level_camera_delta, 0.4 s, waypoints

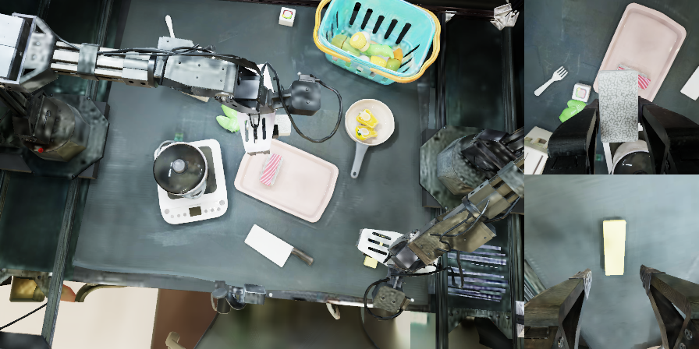R 268 888 23, -1 100 -2, -94 -1 34, 48. L 23 740 254, 33 95 2, 4 1 -100, 36. Camera 953, 1 98 21, 100 -1 0

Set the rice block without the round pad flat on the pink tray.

R500507502501500498501 L540506458499519498464
